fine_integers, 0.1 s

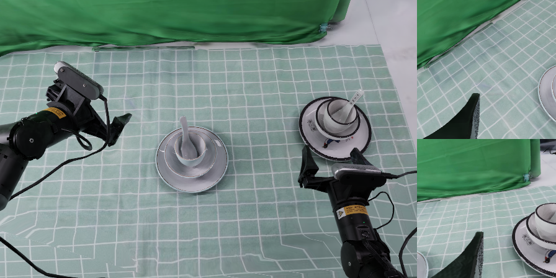R 291 -278 184, 97 4 -24, 0 -99 -14, 98. L 372 174 249, 68 -36 -63, -58 -80 -16, 98. Camera -12 -10 885, 43 -3 -90, -1 -100 2
29114,-27818,18414,-23843,1244,-18683,9828,37156,17373,24932,25709,-9437,12817,9765

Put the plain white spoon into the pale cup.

28637,-28810,18240,-24153,1558,-18602,9858,37151,17371,24922,25710,-9446,12814,9856
